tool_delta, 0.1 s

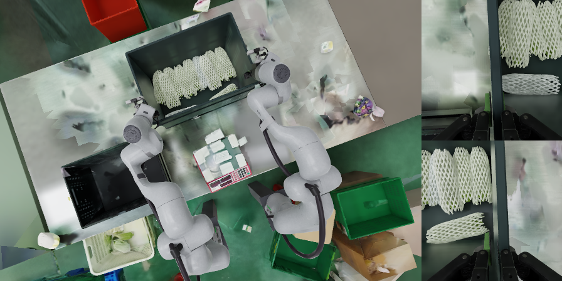R 213 1035 432, -15 90 40, 93 0 36, 12. L -334 1039 203, -10 91 41, 94 -5 35, 12. Camera 1355, -1 100 6, 100 1 0

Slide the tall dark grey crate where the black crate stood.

R500527500499502500488 L510524504500504501488
